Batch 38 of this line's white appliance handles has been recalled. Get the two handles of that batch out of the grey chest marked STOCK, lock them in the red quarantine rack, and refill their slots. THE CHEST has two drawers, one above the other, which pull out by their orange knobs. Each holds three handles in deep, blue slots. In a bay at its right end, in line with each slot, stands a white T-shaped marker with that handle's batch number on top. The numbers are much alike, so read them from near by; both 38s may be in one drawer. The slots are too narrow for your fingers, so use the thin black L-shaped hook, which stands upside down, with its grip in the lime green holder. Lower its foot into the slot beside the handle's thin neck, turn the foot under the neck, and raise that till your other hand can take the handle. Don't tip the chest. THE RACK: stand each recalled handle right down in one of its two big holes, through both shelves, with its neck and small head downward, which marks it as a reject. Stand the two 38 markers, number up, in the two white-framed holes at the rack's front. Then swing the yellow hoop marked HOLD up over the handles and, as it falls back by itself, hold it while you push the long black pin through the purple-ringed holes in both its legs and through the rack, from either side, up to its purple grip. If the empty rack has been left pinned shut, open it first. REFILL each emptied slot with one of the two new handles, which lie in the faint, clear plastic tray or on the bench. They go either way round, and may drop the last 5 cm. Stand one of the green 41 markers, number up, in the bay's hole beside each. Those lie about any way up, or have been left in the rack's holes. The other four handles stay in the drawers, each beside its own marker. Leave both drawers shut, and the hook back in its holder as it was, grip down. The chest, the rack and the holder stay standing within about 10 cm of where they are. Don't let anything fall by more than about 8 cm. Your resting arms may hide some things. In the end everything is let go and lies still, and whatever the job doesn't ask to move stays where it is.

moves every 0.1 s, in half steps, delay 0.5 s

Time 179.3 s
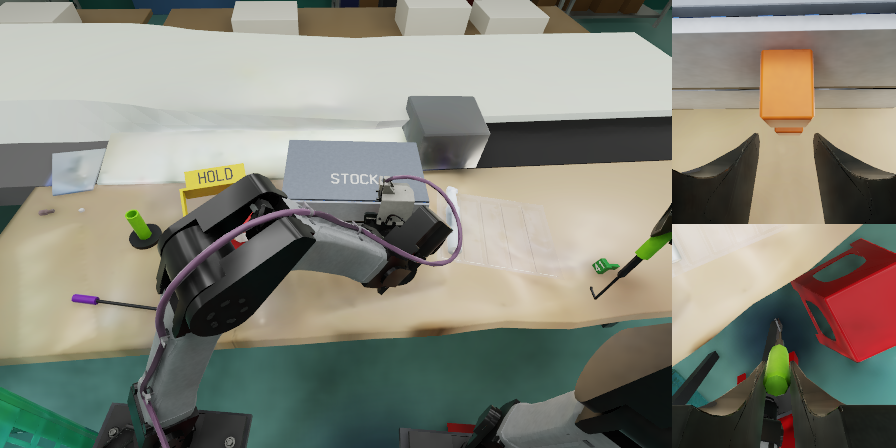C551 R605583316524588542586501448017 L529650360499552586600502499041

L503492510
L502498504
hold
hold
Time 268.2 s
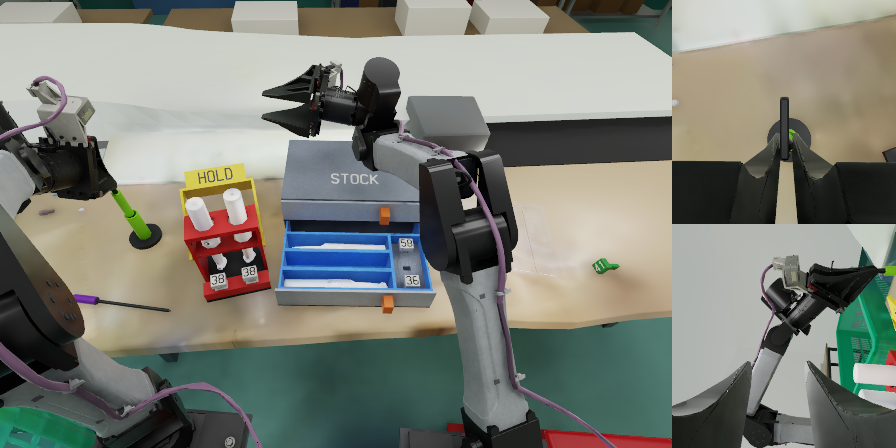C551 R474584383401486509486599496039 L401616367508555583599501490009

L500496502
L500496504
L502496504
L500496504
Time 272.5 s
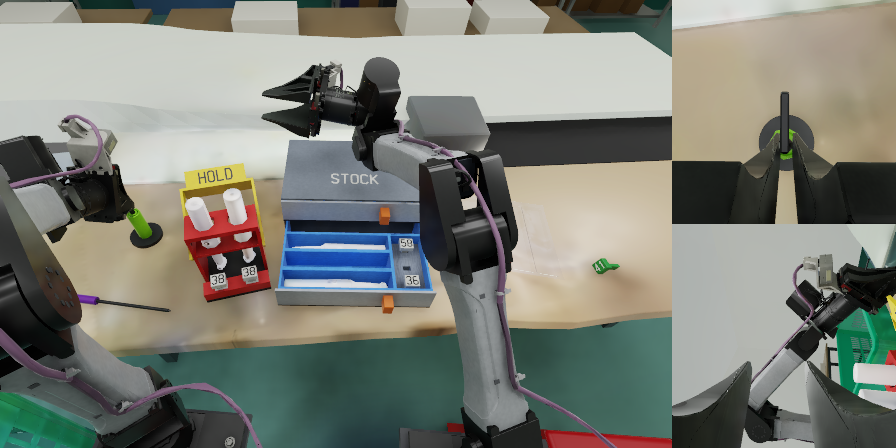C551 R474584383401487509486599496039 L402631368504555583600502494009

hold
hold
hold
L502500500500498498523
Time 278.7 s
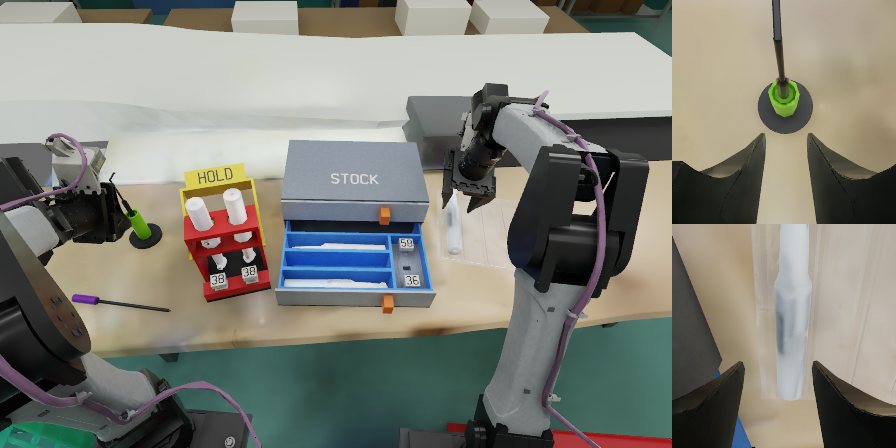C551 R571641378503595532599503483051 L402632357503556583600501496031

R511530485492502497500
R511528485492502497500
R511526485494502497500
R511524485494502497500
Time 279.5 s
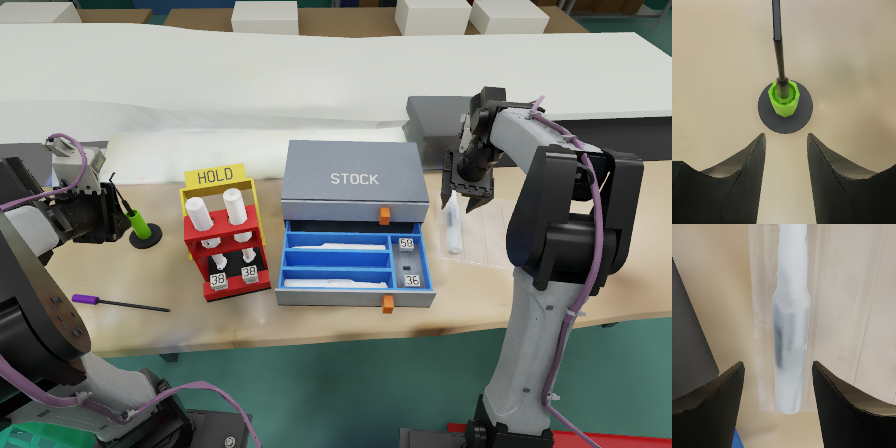C551 R571643379503594533599502483051 L402632357503556583600501496031

hold
hold
hold
hold
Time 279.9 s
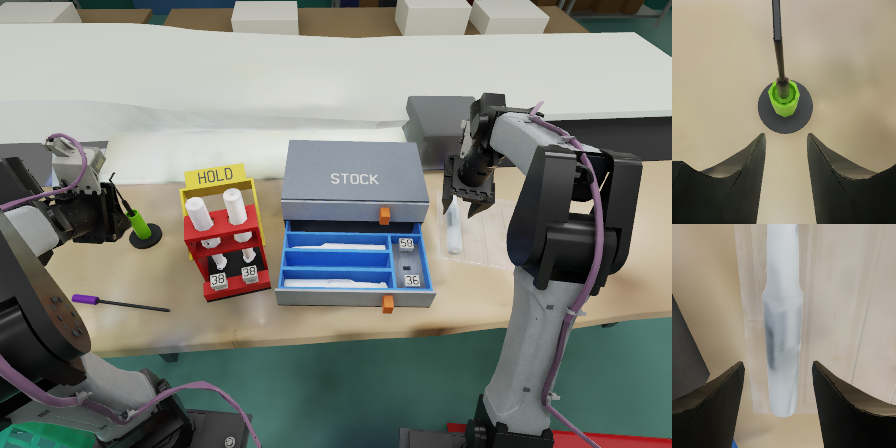C551 R572646378505595530598501482051 L402632357503556583600501496031

R502508500498500498500
R504516500
R504522500496500498500
R504524500
R504516502
R504514502498500498500
R504514502
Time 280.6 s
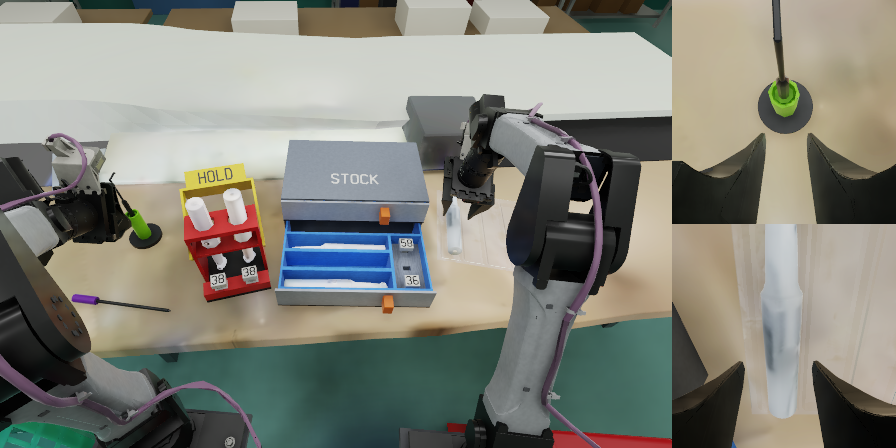C551 R573647378505595529598500482051 L402632357503556583600501496031

R502516504
R502514504498500500500
R502516502
R500514502
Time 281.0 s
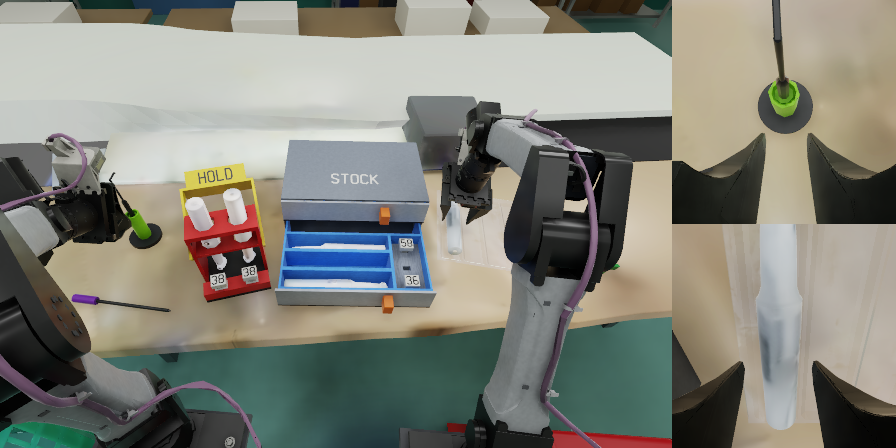C551 R573650377505596527598500482051 L402632357503556583600501496031

R502504504
R500500504
hold
hold
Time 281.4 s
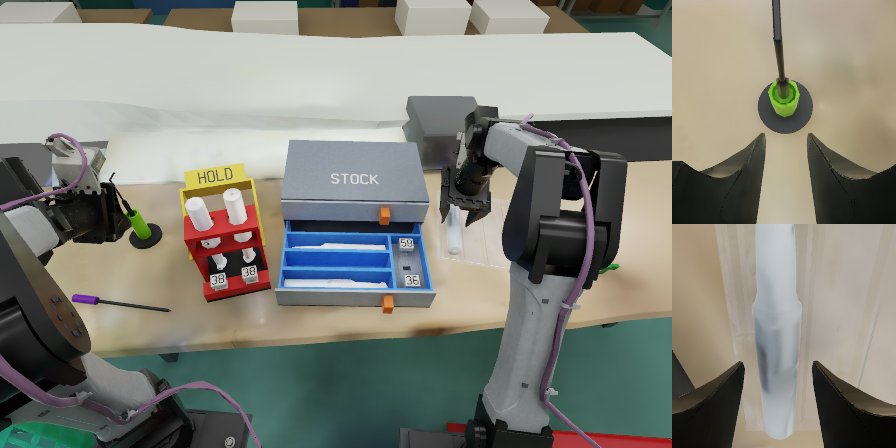C551 R573654377505597525598499482051 L402632357503556583600501496031

hold
hold
hold
hold
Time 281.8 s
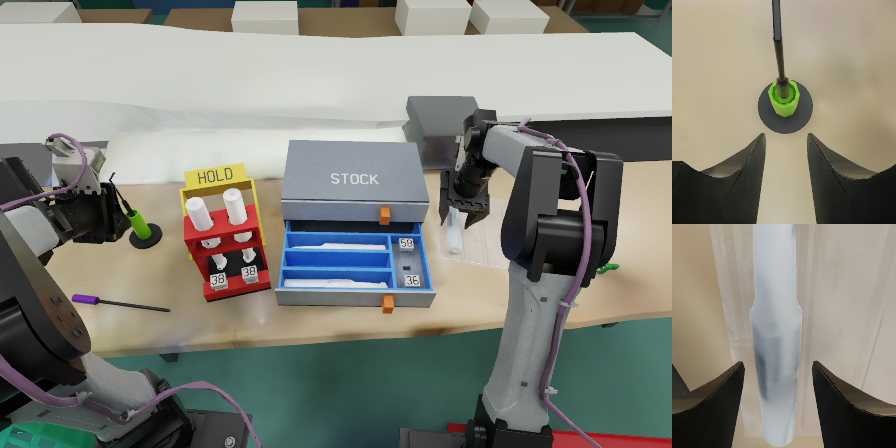C551 R573654377505597525598499482051 L402632357503556583600501496031

R500498502500500500460
R500498502500500500460
R500498502500500500467
R500498502500500500470
R500498502500500500470
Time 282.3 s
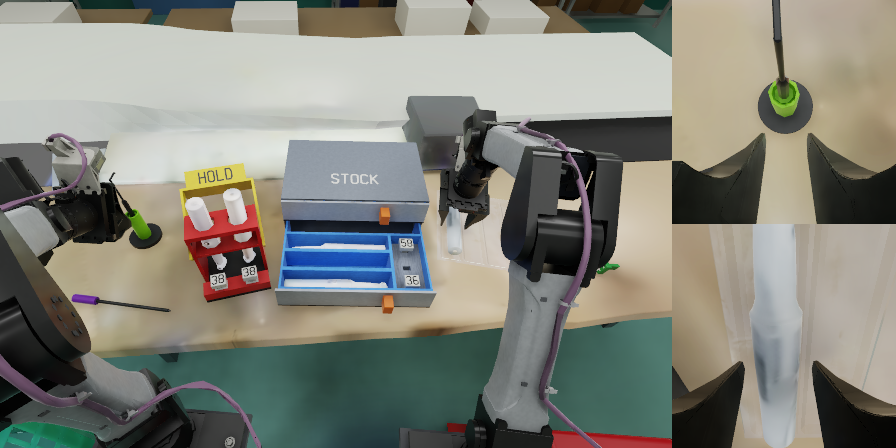C551 R573655377505597525598499482051 L402632357503556583600501496031

R500496502500500500470
R496474504504500500490
R495450506510498499490
R495420516516498497490
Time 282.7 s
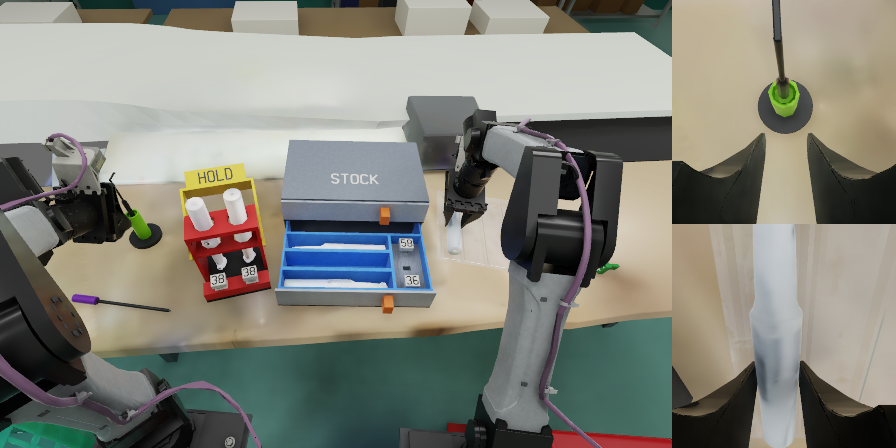C551 R573655377505597525598499482030 L402632357503556583600501496031

R496390524522498496490
R490364519524492496490
R483346511524484496490
R464348497522470496490
R445360491520456496490
R426370482518446499490
R418374479518442499490
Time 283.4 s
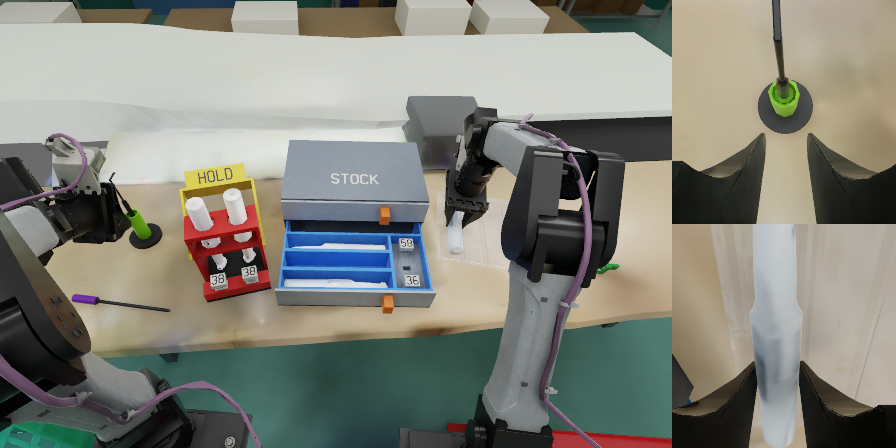C551 R573651376505597524598499483030 L402632357503556583600501496031

R418370479520442500490
R418366479522442502490
R418362479524442502490
R418362479524440502490
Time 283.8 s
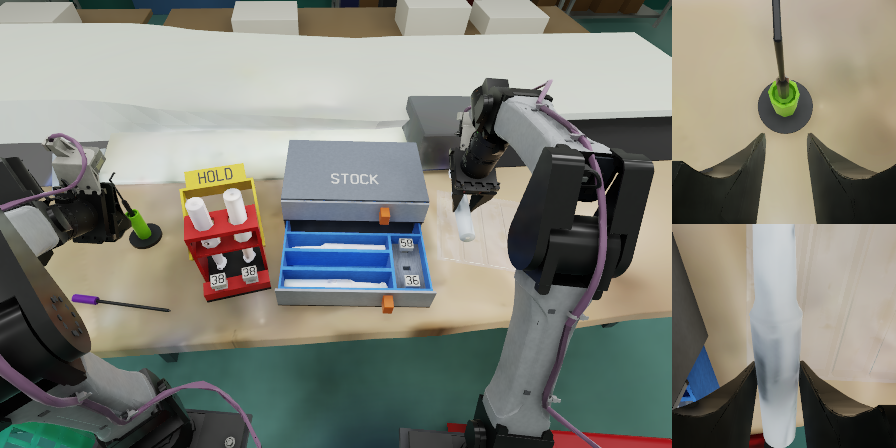C551 R569634372504597526600497499030 L402632357503556583600501496031

R418370477522440504490
R420376475522440504490
R419400471520442504490
R417418469519440506490
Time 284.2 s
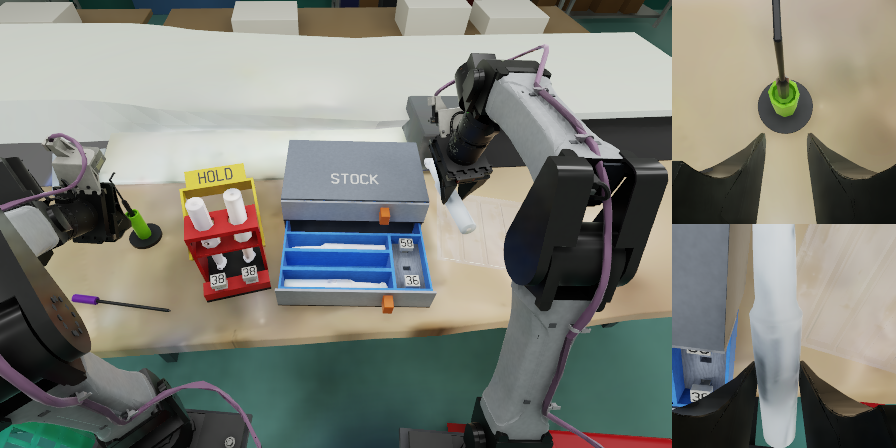C551 R560622367498596526597496523030 L402632357503556583600501496031

R417450465515440507490
R419470463513440507490
R420496458509442507490
R422518456504444506490
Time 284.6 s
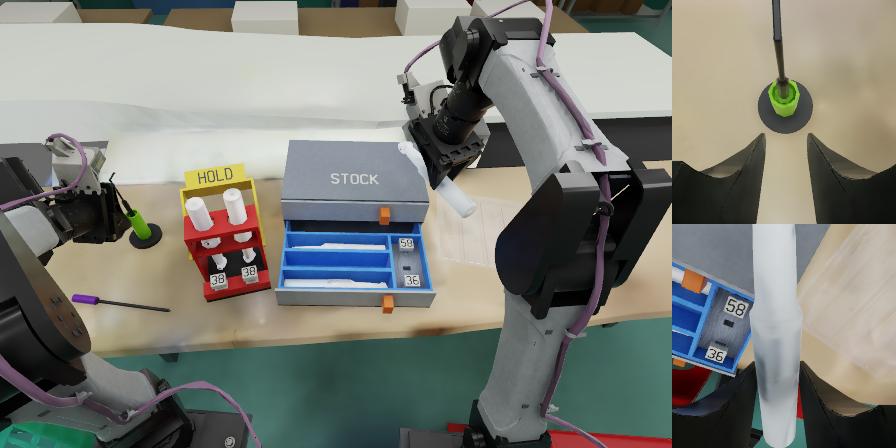C551 R549608363490596528587495549030 L402632357503556583600501496031

R441512465502458506490
R441514463502458506490
R437518465505454508490
R443510465503462508490
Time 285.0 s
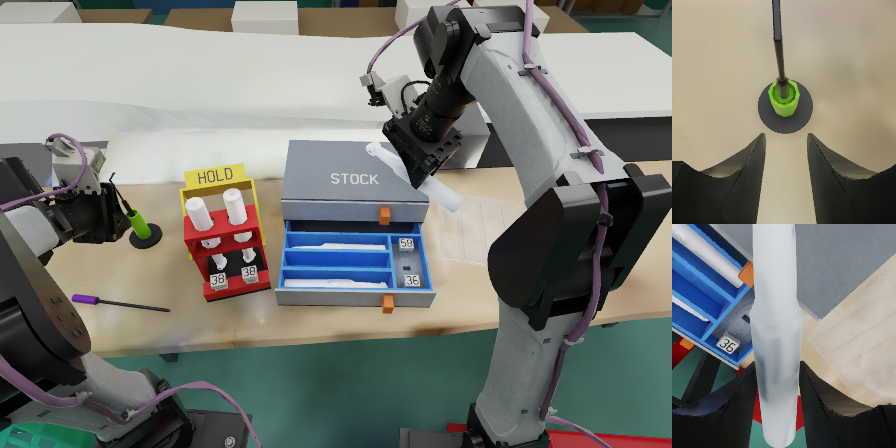C551 R539606359482595526570494571030 L402632357503556583600501496031

R439512463501458508490
R435518463503456508490
R443512467503462508490
R441516461501460508490
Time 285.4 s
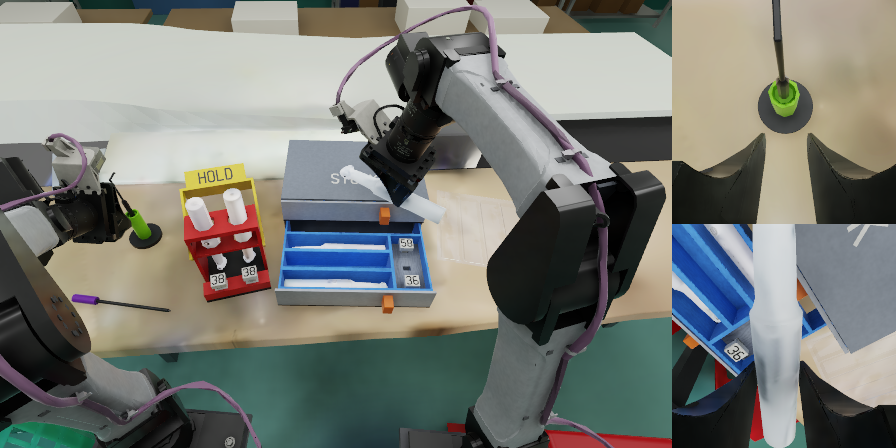C551 R530614355478596518551495586030 L402632357503556583600501496031

R439520465503456510490
R445514466501462508490
R449516468501466508490
R454520474501472510490
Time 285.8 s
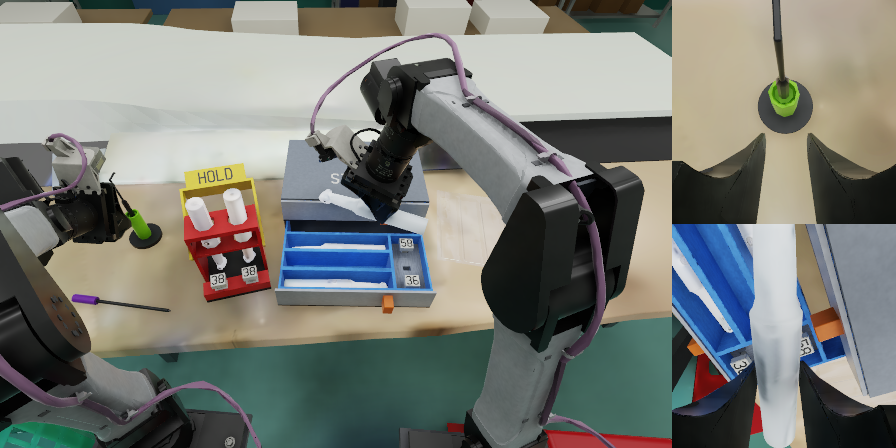C551 R524620351476596511535498594030 L402632357503556583600501496031

R459526471499474508490
R462522473499476508490
R466512479499482508490
R472512480499486508490
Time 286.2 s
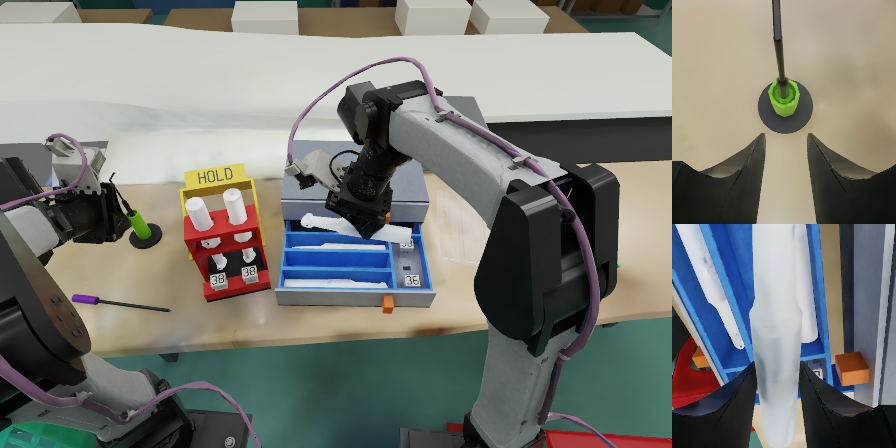C551 R516626347474596506516499599030 L402632357503556583600501496031

R477512484499490506490
R478516482497492506490
R479514484497494506490
R479516484497494506490
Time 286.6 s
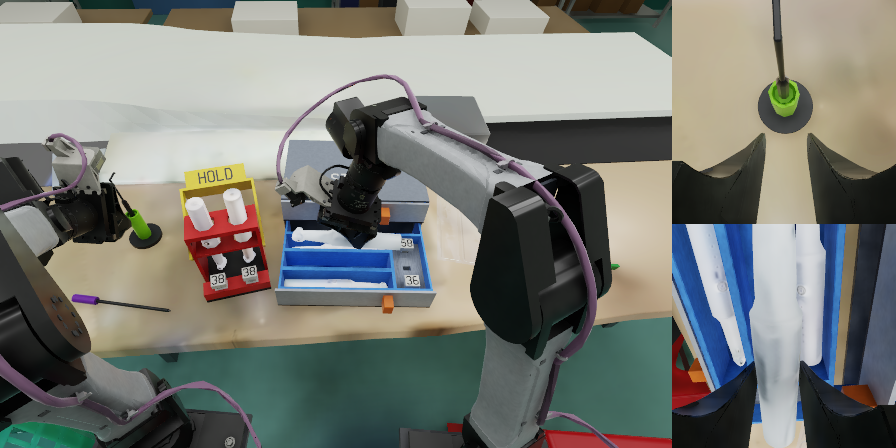C551 R514631345473596503507499600030 L402632357503556583600501496031

R479518484497494506490
R479516484497494506490
R481510484497494506490
R481504484497494506490
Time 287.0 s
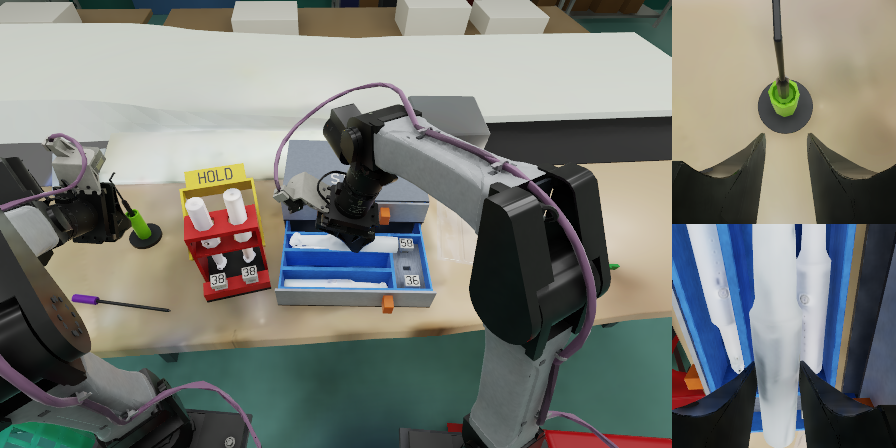C551 R513633345473596503505499600030 L402632357503556583600501496031

R481502484497494506490
R479502484497494506490
R481502484497494506490
R483498487497496506490
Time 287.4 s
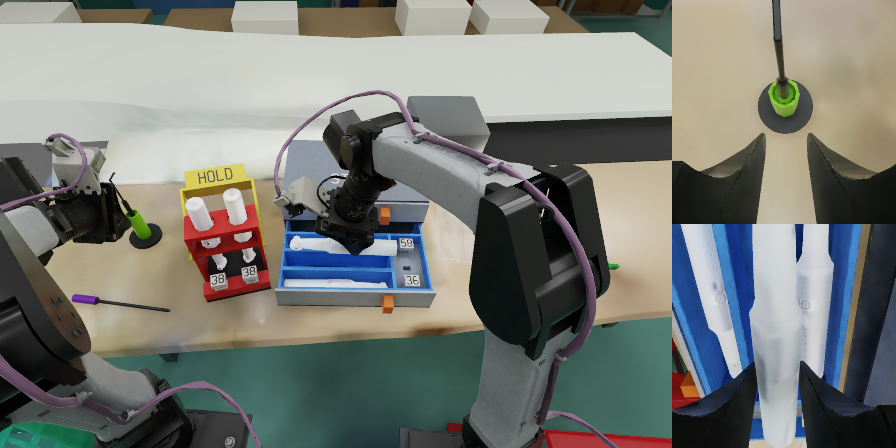C551 R513636345472596503505499600030 L402632357503556583600501496031

R489498493
R494496497
R498496498
hold
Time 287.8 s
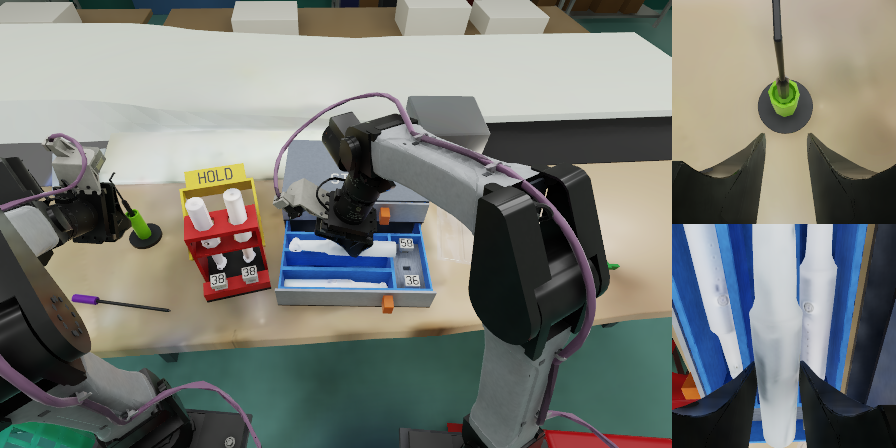C551 R511637344472596501503500600030 L402632357503556583600501496031

hold
hold
hold
hold
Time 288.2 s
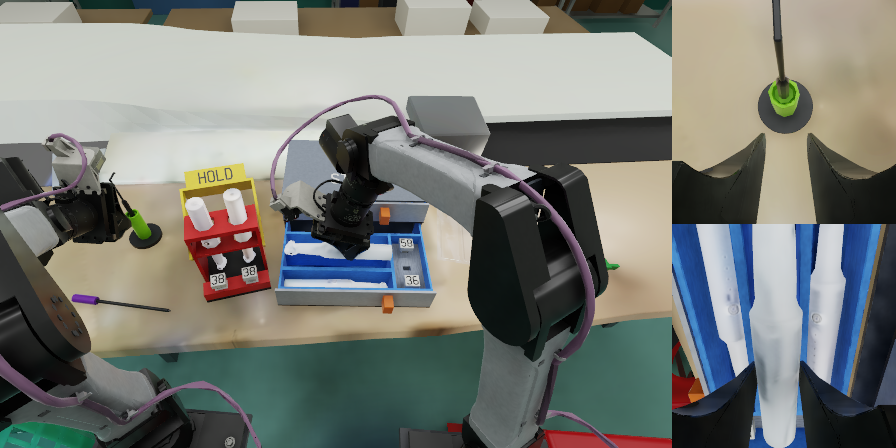C551 R510637343470595500502501600030 L402632357503556583600501496031

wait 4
R500504500
R498510498502500502490
R498508498
R498508498
R496506500
R496506500
R498508498
R498510500
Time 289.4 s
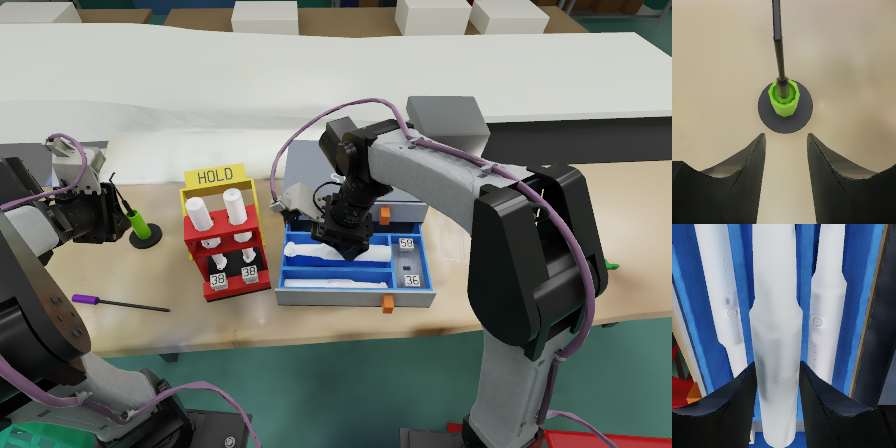C551 R510639343470595499502501600030 L402632357503556583600501496031

R498508498
hold
hold
hold
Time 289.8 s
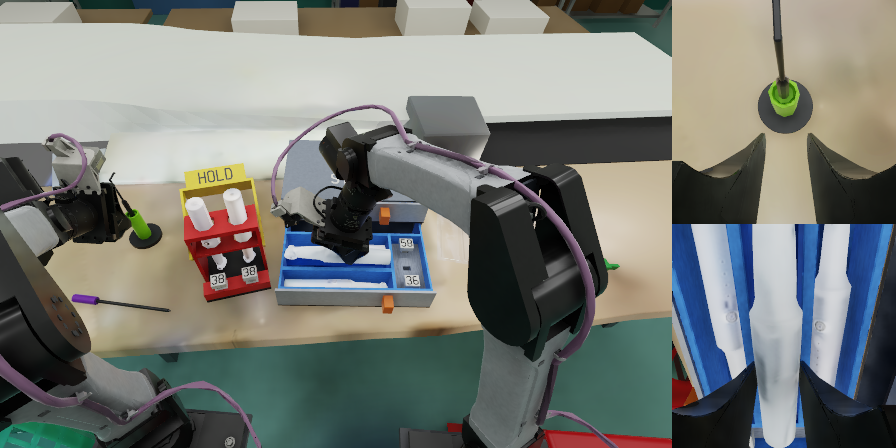C551 R510640343469595500502500600030 L402632357503556583600501496031

hold
hold
hold
hold
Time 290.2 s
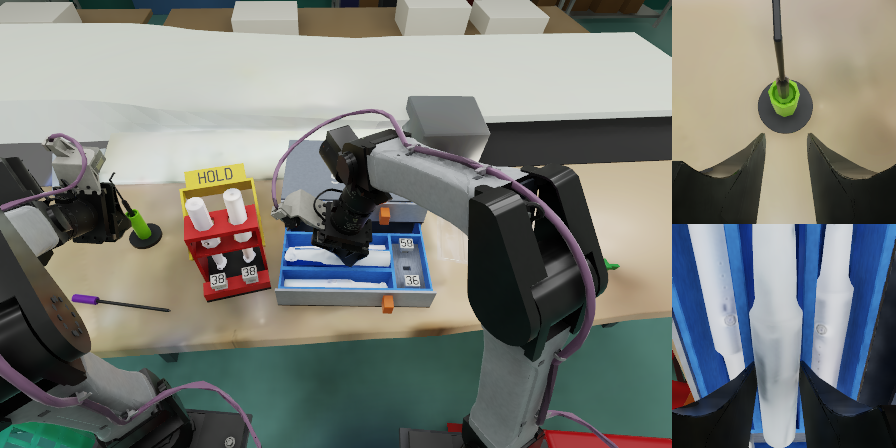C551 R510641343469595500502500600030 L402632357503556583600501496031

R500496500500500500514
R500496500500500500514
R500496500500500500512
hold
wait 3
